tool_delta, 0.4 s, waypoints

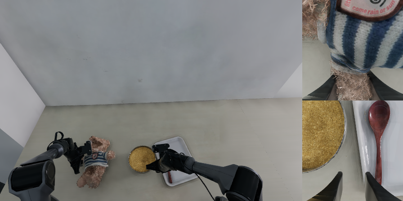R 59 820 304, -9 97 23, 99 6 13, 26. L -378 877 350, -1 100 6, 37 6 -93, 30. Camera 927, 1 73 68, 100 -1 0

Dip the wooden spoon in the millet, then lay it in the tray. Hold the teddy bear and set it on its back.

R499547513493523492501 L500499503500501500489
